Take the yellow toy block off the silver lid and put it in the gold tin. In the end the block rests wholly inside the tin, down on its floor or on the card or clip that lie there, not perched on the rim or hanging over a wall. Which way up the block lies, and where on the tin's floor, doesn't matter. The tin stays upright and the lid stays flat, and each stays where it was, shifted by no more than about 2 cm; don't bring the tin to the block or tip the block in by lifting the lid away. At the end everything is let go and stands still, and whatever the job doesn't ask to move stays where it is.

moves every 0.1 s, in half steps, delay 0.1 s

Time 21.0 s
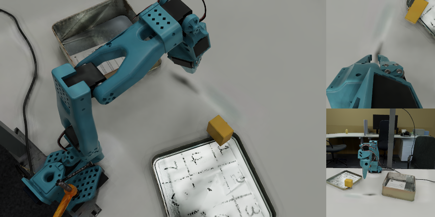C563 R516614326522596515541477588008

R522502477500516503513
R537508452497532506528
R551510431497544508521
R548514426497546508523
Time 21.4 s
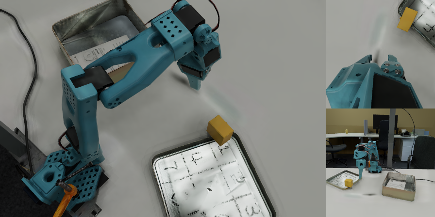C563 R523615318521597510557480580036

R541514427498544510513
R525512444498532507509
R516510464500522503500
R506506483500510503500
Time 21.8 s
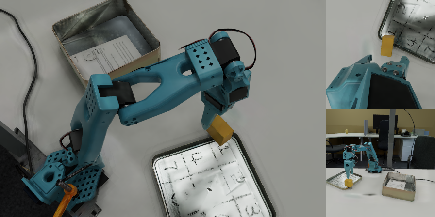C563 R528617306518598504575484565050

R503504494
hold
hold
hold
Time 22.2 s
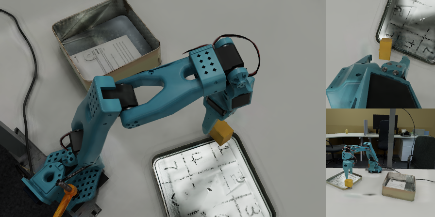C563 R529618306517598504576485564050

R503514497
R503528494499500501500
R498542491498502507500
R496550490498504507500
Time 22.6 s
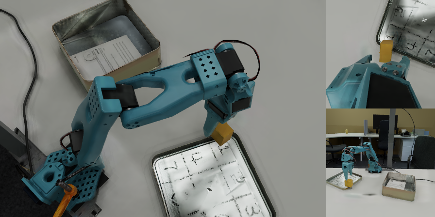C563 R530623305517598504576484563050

R492544491498504507500
R492532494
R493516495500500503460
R492506494500500503460
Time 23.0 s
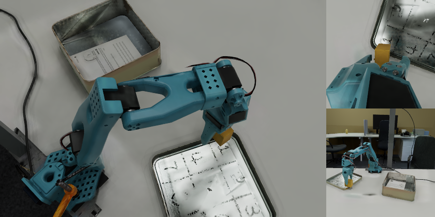C563 R529629304514599502577487562032

R496500496500502500469
R499500499500502500486
R499500499500500500486
R499500499500500500486
